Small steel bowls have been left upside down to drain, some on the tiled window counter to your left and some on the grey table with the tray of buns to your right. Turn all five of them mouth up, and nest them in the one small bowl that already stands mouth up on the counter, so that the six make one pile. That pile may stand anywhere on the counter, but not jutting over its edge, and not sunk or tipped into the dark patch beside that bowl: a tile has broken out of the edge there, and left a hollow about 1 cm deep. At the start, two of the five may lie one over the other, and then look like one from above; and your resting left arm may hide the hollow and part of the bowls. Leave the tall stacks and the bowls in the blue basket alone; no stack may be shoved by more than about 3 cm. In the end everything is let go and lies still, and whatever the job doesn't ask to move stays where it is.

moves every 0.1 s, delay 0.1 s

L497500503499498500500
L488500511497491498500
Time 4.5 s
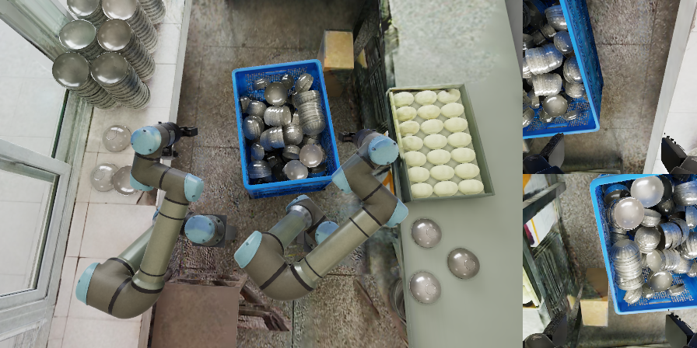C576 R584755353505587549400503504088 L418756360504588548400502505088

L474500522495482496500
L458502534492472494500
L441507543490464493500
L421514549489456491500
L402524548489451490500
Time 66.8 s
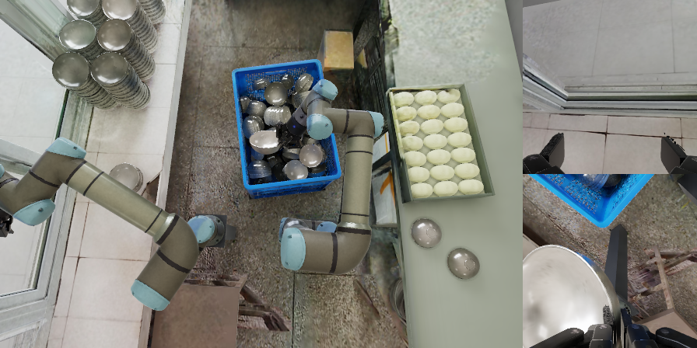C576 R510770344457584468572511431009 L300723268455585471494530595087

R494496498502498499491
R498499500
hold
hold
hold
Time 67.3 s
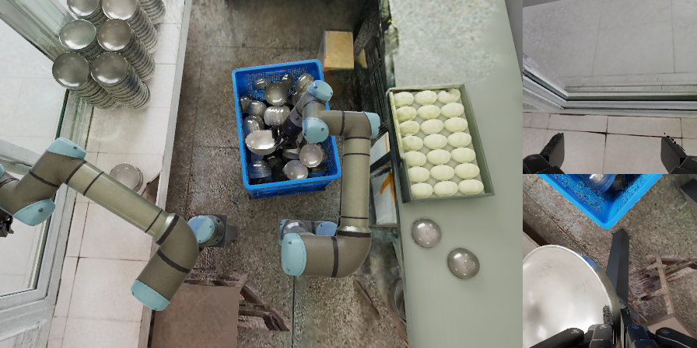C576 R509769344458585469573512433009 L300723268455585471494530595087

R496501505501499500491
R486502515503496499491
R468504529507492498491
R445507542511488497491
R420510549514485498491
R393513549516483499491
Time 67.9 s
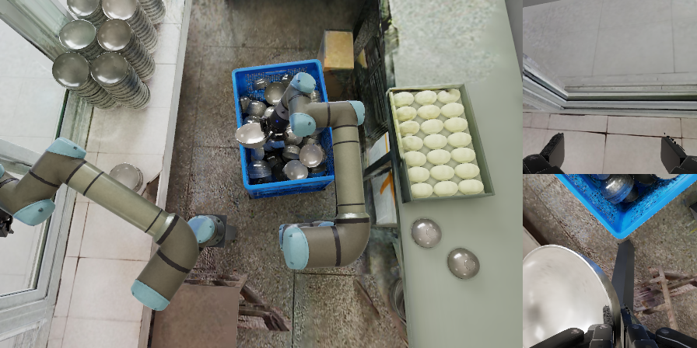C576 R495771354463589474580516443009 L300723268455585471494530595087

R366517540517481501491
R342521523518480504491
R392515509512487503491
R383517492511487505491
R367519474512486507491
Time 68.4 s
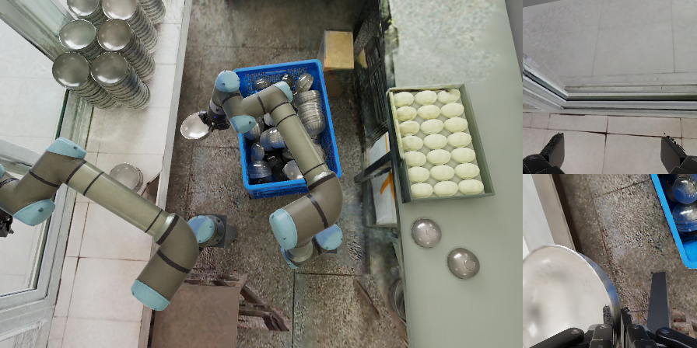C576 R440778367465593486591530471009 L300723268455585471494530595087

R379518473510487507491
R385519457509488507491
R382520441509487509491
R394518444508488508491
R412518440506490507491
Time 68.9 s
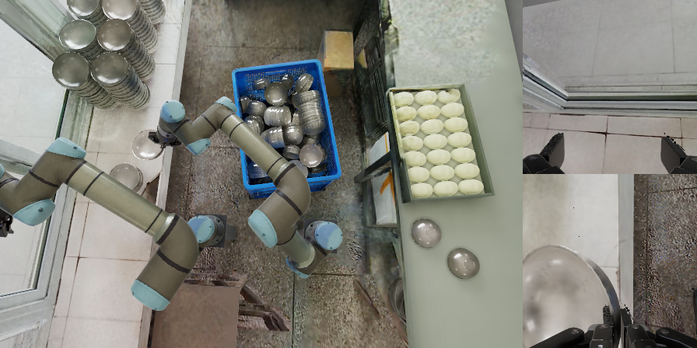C576 R384786348456589493590544496009 L300723268455585471494530595087

R422516438504492507491
R410519422505490509491
R447513449502494506491
R477506476501497502491
R494502495
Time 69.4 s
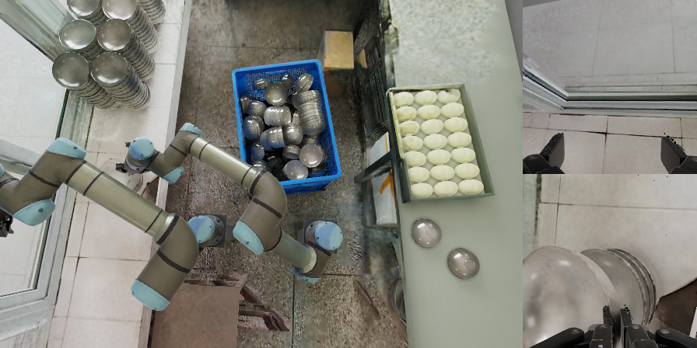C576 R353792322447585492584553510009 L300723268455585471494530595087

hold
hold
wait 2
R499511500
R499531500500501501491
R499540500
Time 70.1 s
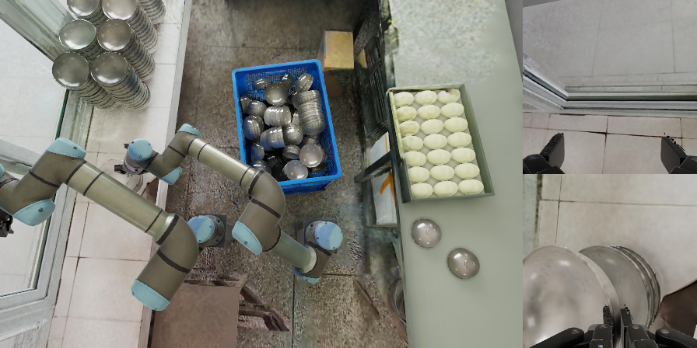C576 R352796322447585492584553510009 L300723268455585471494530595087

R500527500
R500508500
hold
hold
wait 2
R501498500500500500536
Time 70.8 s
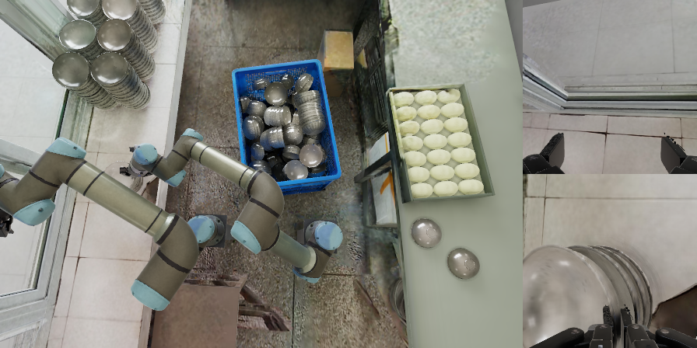C576 R352803322447584493584554509009 L300723268455585471494530595087

R502495500500500500536
R504490500500500500536
R506486501500500500525
R509479502500500500513
R510474503
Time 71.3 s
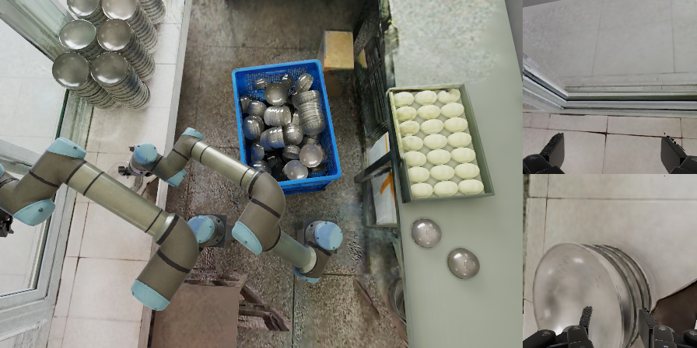C576 R354800322447585493584553509045 L300723268455585471494530595087

R511459502500500500540
R510448502500500501540
R506460501500500501540
R503481501500500501529
R500498501500500500517
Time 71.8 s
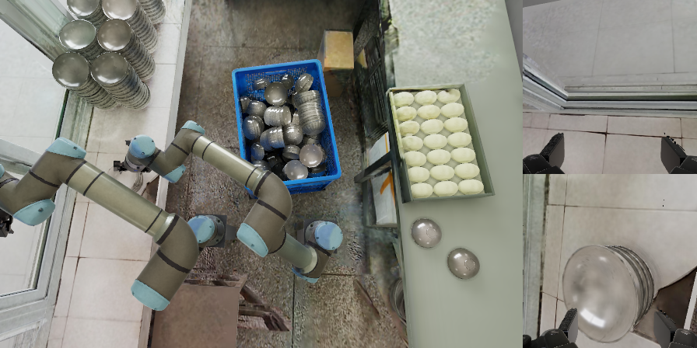C576 R357785322447584492584554509077 L300723268455585471494530595087

hold
hold
hold
hold
R506499508500502499500
R522497528499507498500
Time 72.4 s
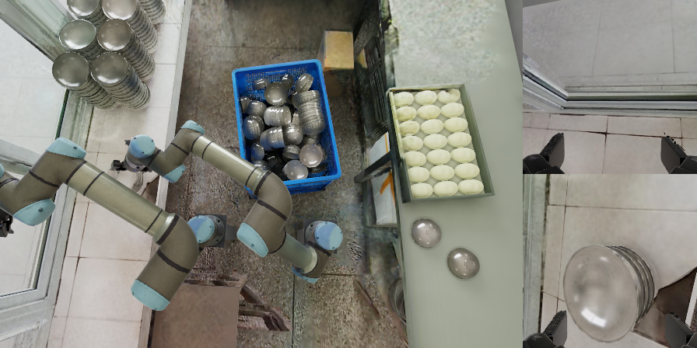C576 R357784322447584492584554509087 L300723268455585471494530595087

R547493557497515496500
R576487584495524495500
R604485600493532493500
R575489568495523496500
R592490569494526495500
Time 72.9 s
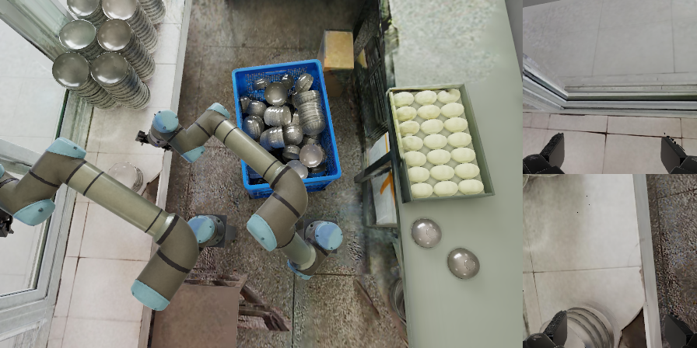C576 R390780357454588504585546475087 L300723268455585471494530595087

R618491573493532494500
R608492565493529494500
R617492553493531495500
R637496545491536495500
R626497540493533495500
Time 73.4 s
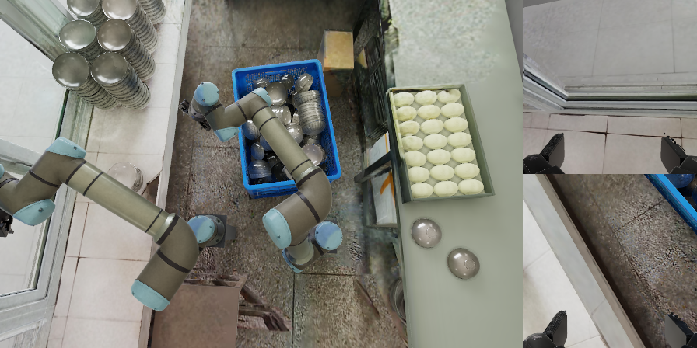C576 R431778380463592511572536440087 L300723268455585471494530595087

R625498523493534496500
R636503510491538496500
R622502507492534497500
R612504492492532497500
R613508479492535496500
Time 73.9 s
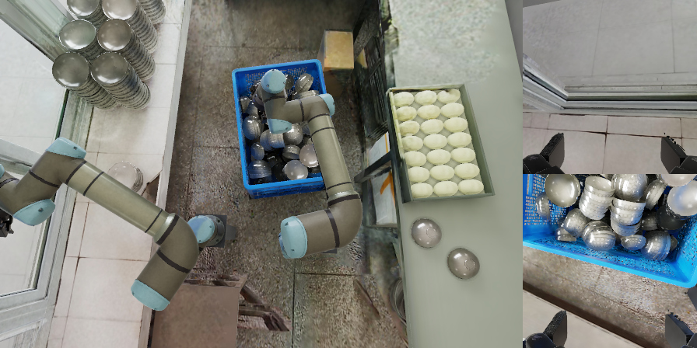C576 R489779390478596516530522407087 L300723268455585471494530595087

R603507481493531497500
R587509473494529498500
R581512466493529498500
R600516452491538497500
R575514455493530498500
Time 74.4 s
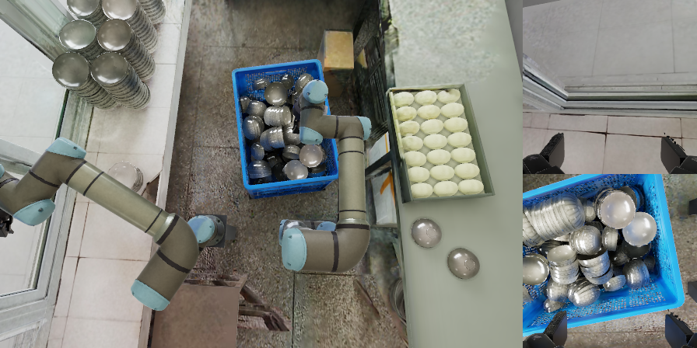C576 R534783378489599512481510402087 L300723268455585471494530595087

R553512463495523499500
R531508476497514500500
R513503489498506500500
R503501497
hold
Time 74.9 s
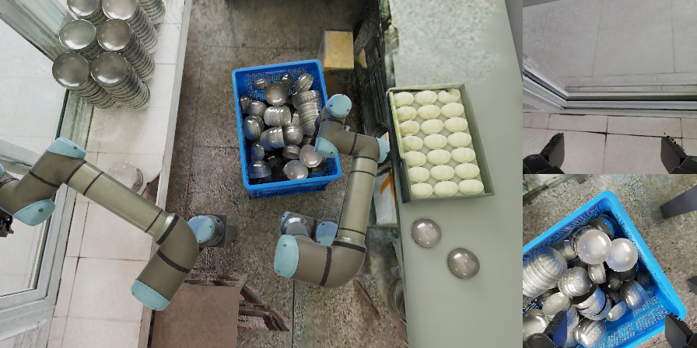C576 R553787366493599508456504410087 L300723268455585471494530595087

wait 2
R503500502500502500500
R516503506500506500500
R535507513500513500500
R557512517499519500500
R576516519498525500500
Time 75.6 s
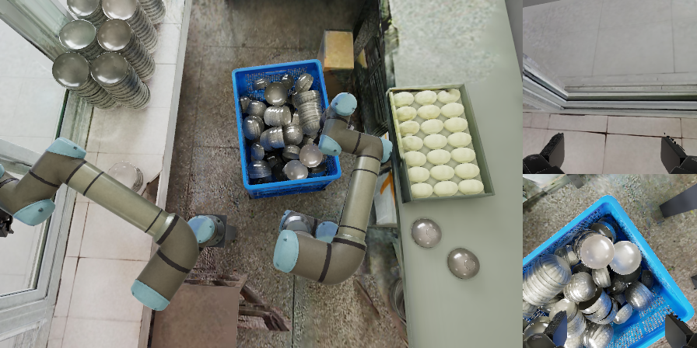C576 R563790369494600508445504417087 L300723268455585471494530595087

R595519516498530500500
R611523510498535500500
R625527498498539500500
R636531484498542500500
R642534467498545500500
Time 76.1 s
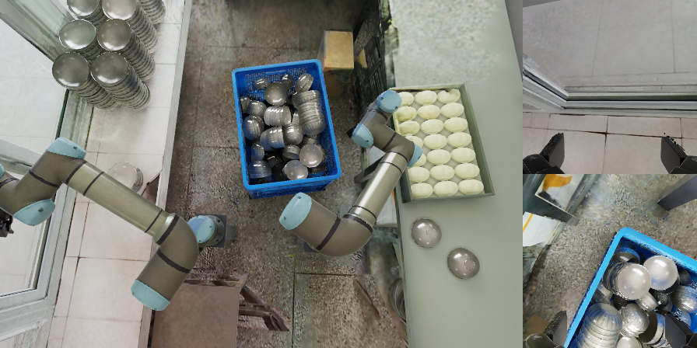C576 R607799373498600507413501451087 L300723268455585471494530595087

R644537449498546501500
R592524462498530501500
R589525450498529501500
R594529434498533500500
R584526438499530500500
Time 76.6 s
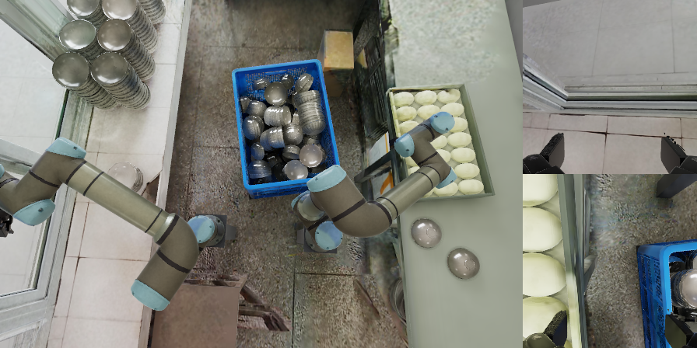C576 R664814350500600504401500513087 L300723268455585471494530595087

R574526432499529500500
R573529419499531501500
R565526426499528501500
R553525425499526501500
R548526418499526500500
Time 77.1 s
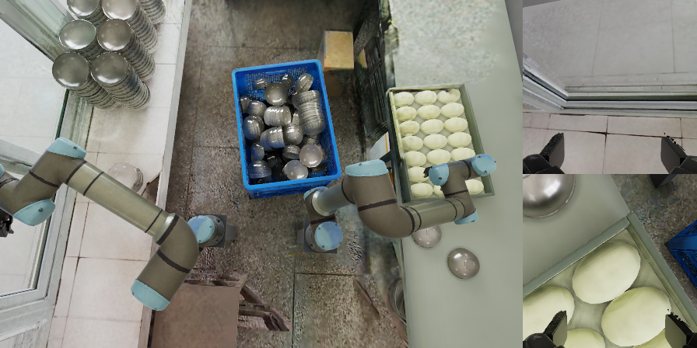C576 R692825322501600502414499550087 L300723268455585471494530595087

R559535388499535501500
R543531400499530501500
R530525416499525501500
R519519436499518500500
R510511460499511500500
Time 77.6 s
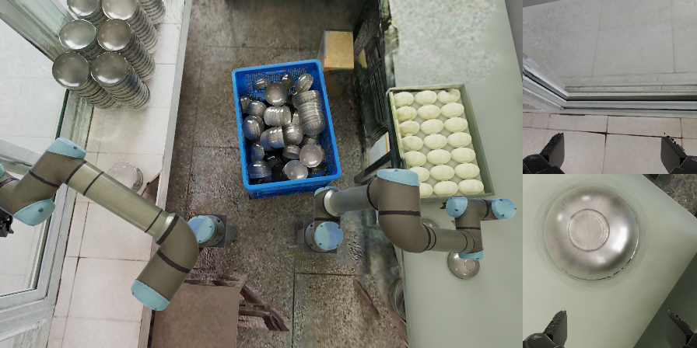C576 R712838279500600500445500584087 L300723268455585471494530595087

R504505482500505500500
R501502496
hold
hold
hold
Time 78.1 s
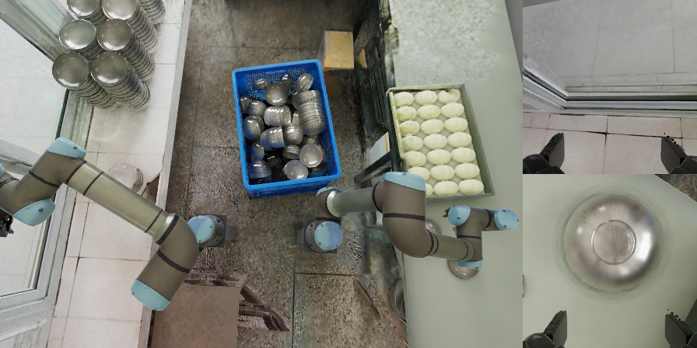C576 R713839275500600500449500586087 L300723268455585471494530595087

hold
R501515499
R502548499
R500577500
R497573500
R497540500
R498512500
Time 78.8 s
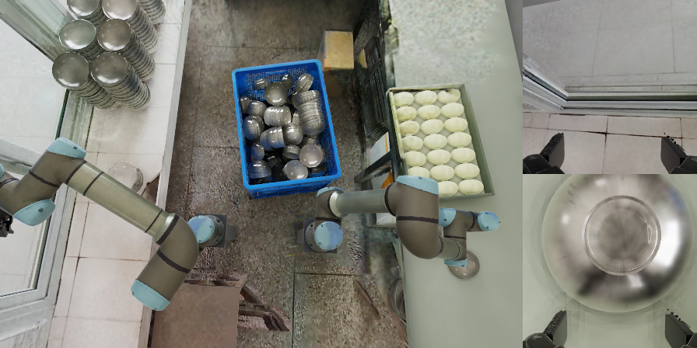C576 R713861274500600500449500586087 L300723268455585471494530595087

hold
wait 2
R494500497
R489500494
R485499491
R488498492
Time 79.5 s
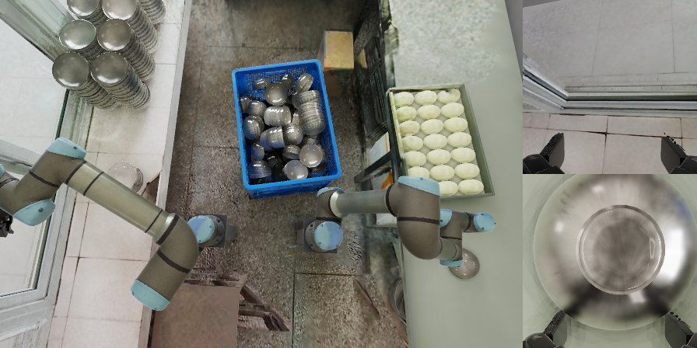C576 R710863273500600500449500586087 L300723268455585471494530595087

R488498492
R488499493
R486499492
R488499493
R489498492
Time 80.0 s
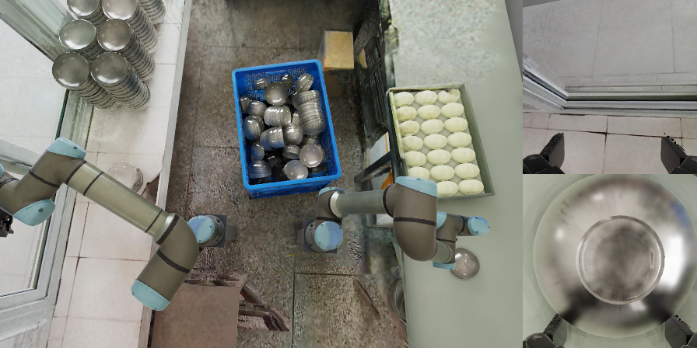C576 R704863270500600500449500586087 L300723268455585471494530595087

R488499492
R486499491
R488499492
R489498492
R488499492
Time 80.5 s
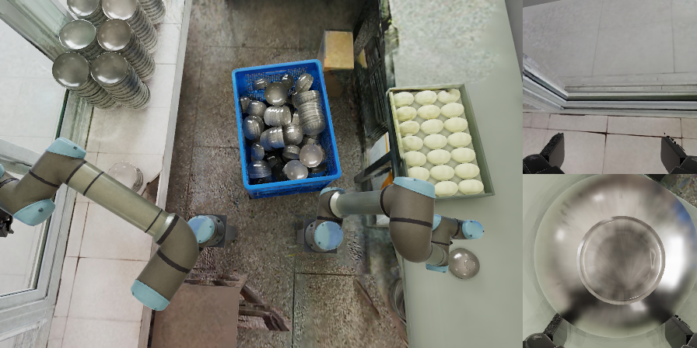C576 R698863266500600500449500586087 L300723268455585471494530595087

R486499491
R488499492
R488498492
R488499493
R486499492
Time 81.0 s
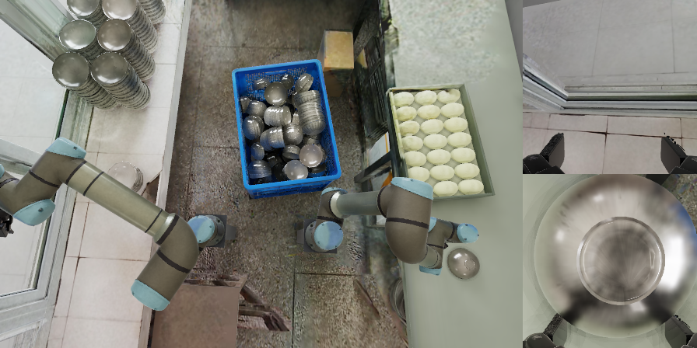C576 R693863263500600500449500586087 L300723268455585471494530595087

R488499493
R488498492
R488499492
R486499491
R488499492
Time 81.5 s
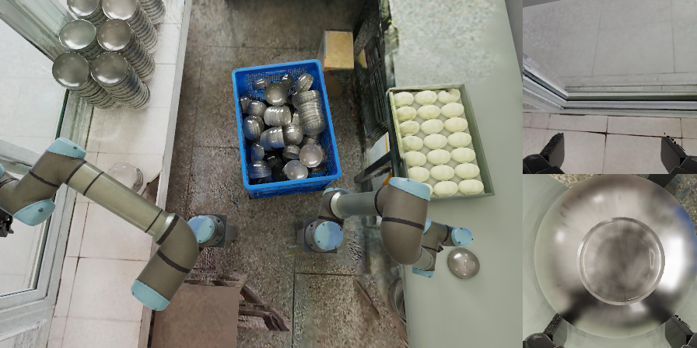C576 R687863259500600500449500586087 L300723268455585471494530595087

R495478496
R502458499
R500447490503502502472
R493453479505505504472
R485458467508507505473
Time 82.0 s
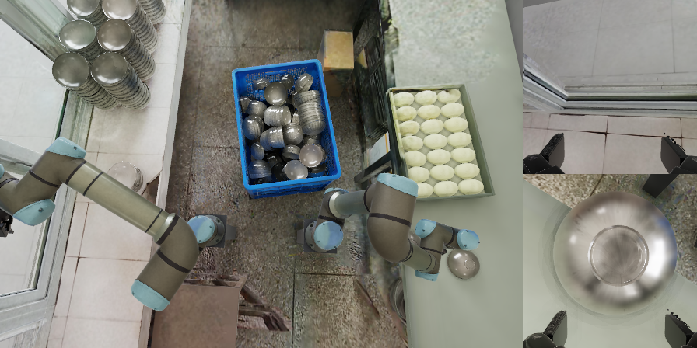C576 R685850256498600502450497587079 L300723268455585471494530595087

R482459466509508505489
R479460466511509504500
R477459469511510504500
R485473481507506502500
R494487491503503501500
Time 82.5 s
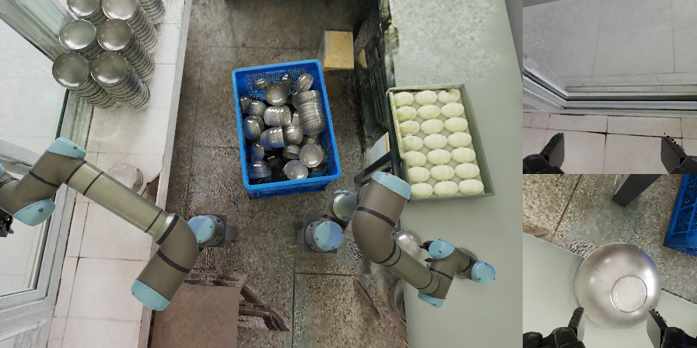C576 R676833242492598518463480591059 L300723268455585471494530595087

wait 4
R497505499501500501500
R490519496506500504500
R479539494514501508500
R468557493524503511500
R458567497532505511500
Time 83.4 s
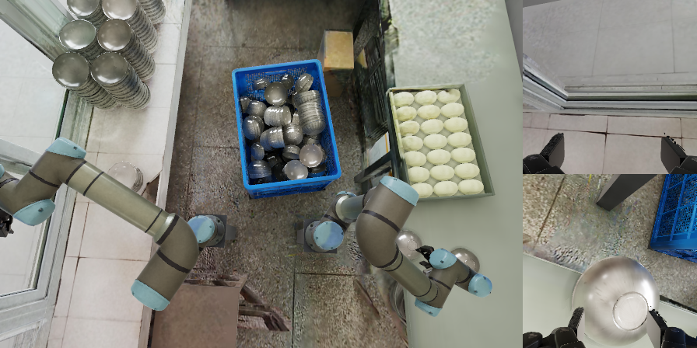C576 R671839239486594530467467588059 L300723268455585471494530595087

R450570502539509509500
R447565511544513505500
R450555519548519501500
R459541526550525495500
R471526527550532490500
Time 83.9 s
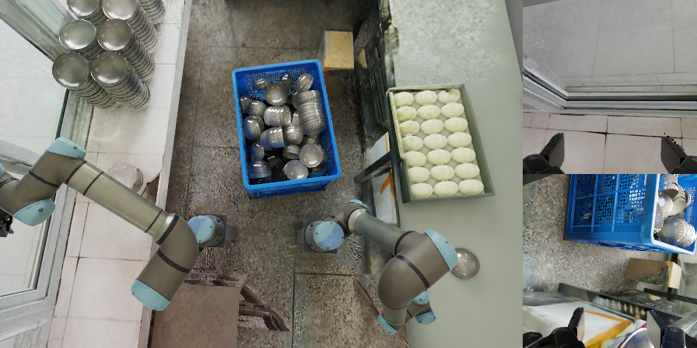C576 R650867243490555583485417554059 L300723268455585471494530595087

R484511523548538487500
R497499515543542485500
R506491504538544485500
R512486494532545486500
R514484485528543488500
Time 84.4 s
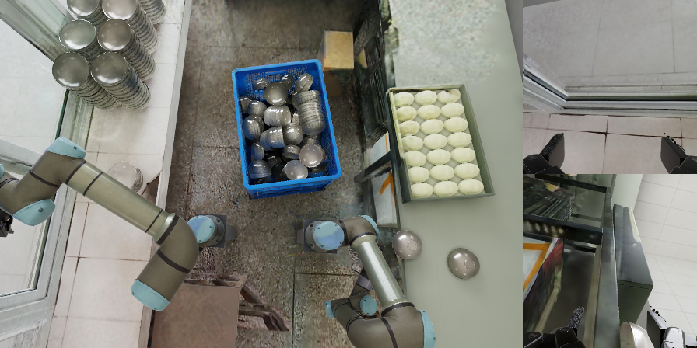C576 R646870249556482581477403494059 L300723268455585471494530595087

R513485480523539491500
R511487478518532493500
R507490482513524496500
R505494488508515498500
R502497495504507499500
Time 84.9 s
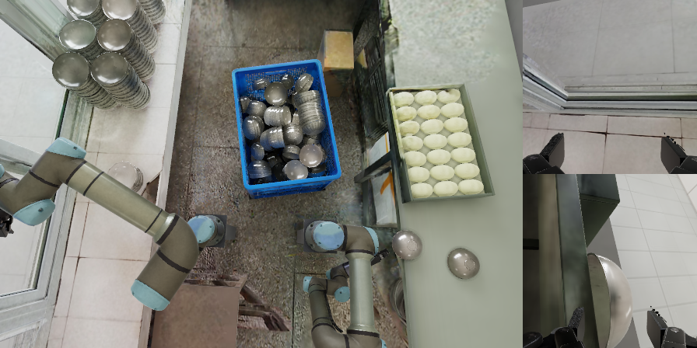C576 R650865241581459541463409483059 L300723268455585471494530595087

hold
hold
hold
hold
R506495503
R511490505
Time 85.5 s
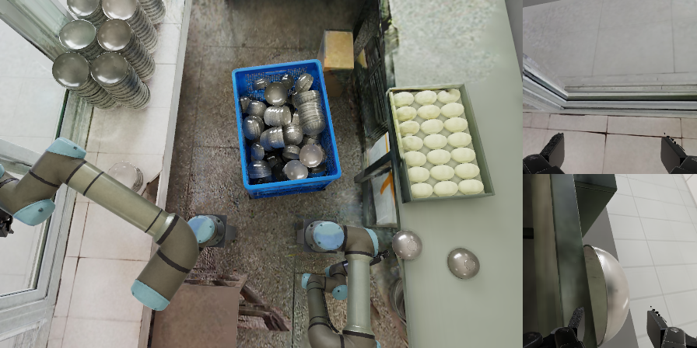C576 R651864240583457537461410482059 L300723268455585471494530595087

R516486507
R516486506
R517486507
R517487506
R513490505
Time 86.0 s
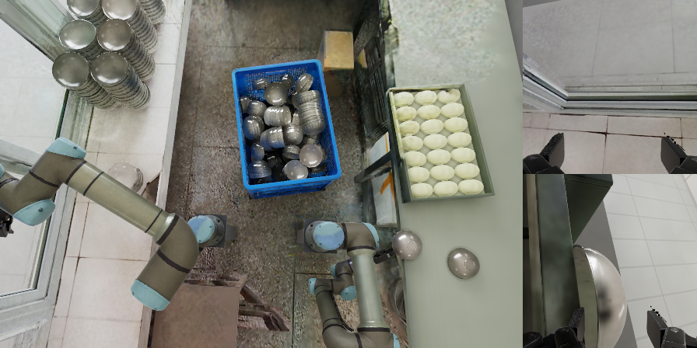C576 R657858244583457537461410482059 L300723268455585471494530595087

R510492504
R505496502499500500460
R502497501499500500460
R500499499499500500460
R500499499500500500460
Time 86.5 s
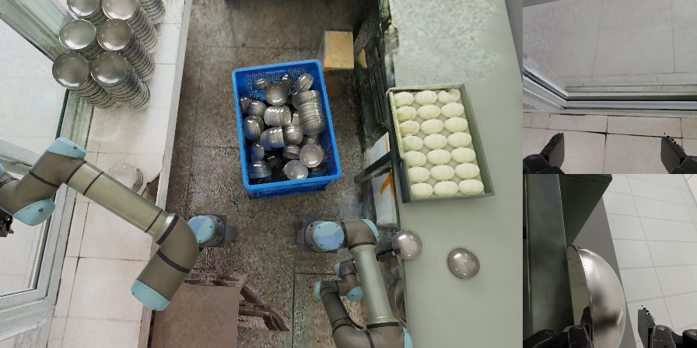C576 R661855245583458537461409482028 L300723268455585471494530595087

R500500499500500500472
R500501499500500500475
R500501500499500500475
R501492500500500500475
R502484500
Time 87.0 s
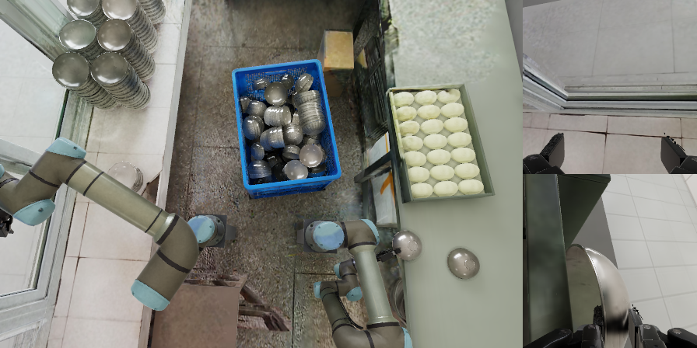C576 R661855245582457537461410482025 L300723268455585471494530595087

R503476501
R504477501499500501478
R505476502499500501480
R506477502499501500483
R508477504500501500485
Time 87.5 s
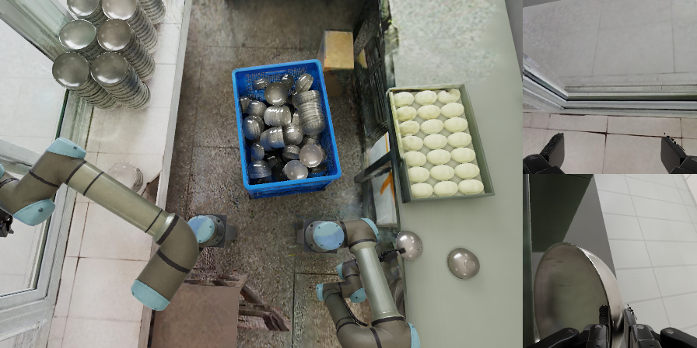C576 R662845245583458537462409482014 L300723268455585471494530595087

R509478504500500500487
R511478505500500500489
R512479505499500500490
R509467508499498499490
R505454511499496498490
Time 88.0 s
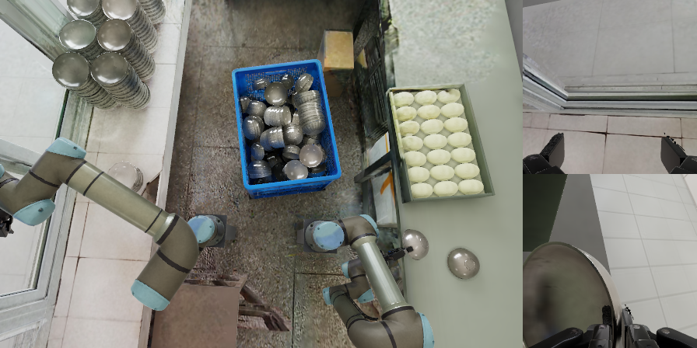C576 R666835248583457537461410482010 L300723268455585471494530595087

R504451524500490494490
R506458535500486492490
R507463543501482490490
R507461543502483490490
R507459544503483490490
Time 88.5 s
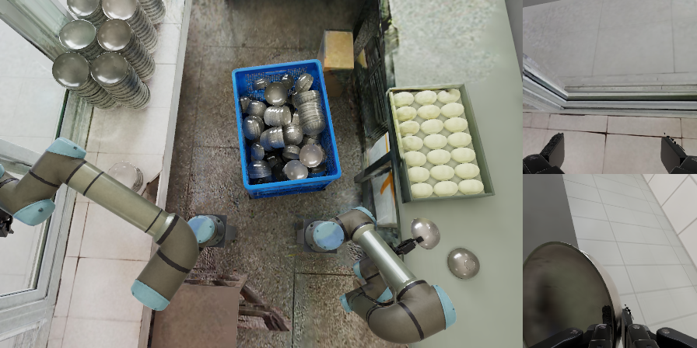C576 R669816260570449551456414474010 L300723268455585471494530595087

R507458543503484491490
R504473528502490494490
R501488512501496497490
hold
hold
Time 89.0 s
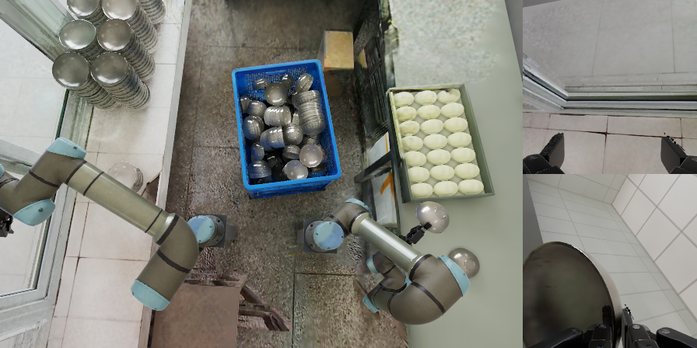C576 R671804273555441559453420463010 L300723268455585471494530595087

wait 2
R499499502499499500490
R497498510498497498490
R494496521496494496490
R490495534494490493490
R485493544492487490490
R479492554491483488490
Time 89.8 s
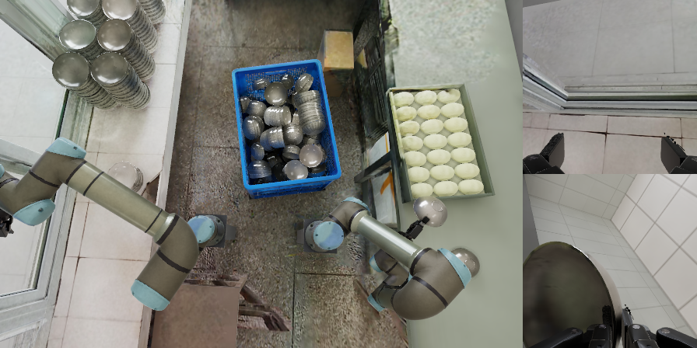C576 R668802284544442568452421463010 L300723268455585471494530595087

R471492562490480485490
R463492567489477483490
R455493571488474480490
R447493572488472478490
R439494571489469476490
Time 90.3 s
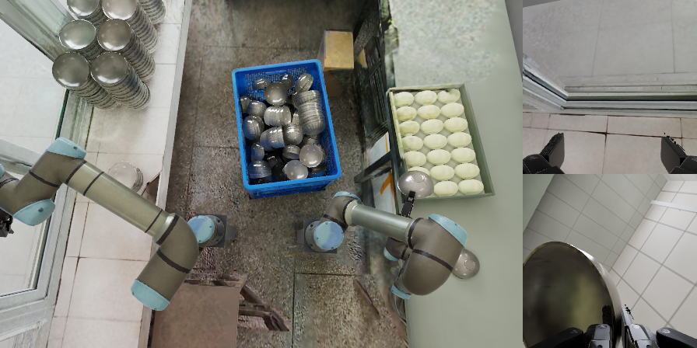C576 R653799310506447585446427458010 L300723268455585471494530595087

R431495567491468474490
R425497562492466472490
R419499556493465471490
R415499550494464469490
R413500542497464468490
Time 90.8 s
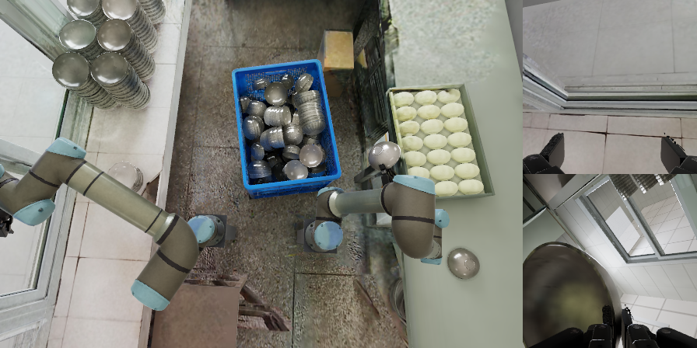C576 R616798341438473574446446435010 L300723268455585471494530595087

R414499534499463467490
R414499527501463467490
R416497521504464467490
R418495515507465467490
R423492510509466468490
